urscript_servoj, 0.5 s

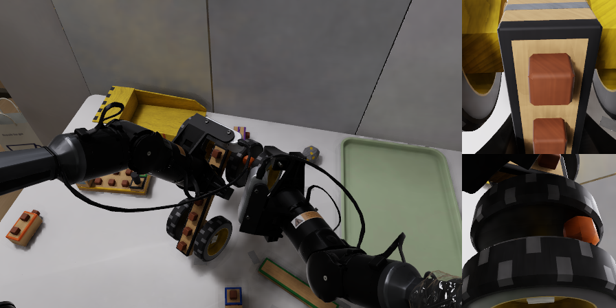R joints 52 98 -43 30 -37 -92, 331 13 197, 79 54 -30, 42 -11 90, 90. L joints -28 89 -54 -13 27 6, 326 107 160, 41 -34 -85, -44 -89 14, 31. Camera -20 -9 693, 61 14 -78, 22 -97 0
servoj([0.9064, 1.7134, -0.7484, 0.5225, -0.6437, -1.6038]) # right
rq_move(25) # right
servoj([-0.4934, 1.5568, -0.9463, -0.2248, 0.4790, 0.1053]) # left
rq_move(175) # left

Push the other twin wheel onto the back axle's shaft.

servoj([0.9037, 1.7179, -0.7489, 0.5116, -0.6466, -1.5947]) # right
rq_move(0) # right
servoj([-0.4929, 1.5594, -0.9454, -0.2206, 0.4756, 0.1045]) # left
rq_move(255) # left
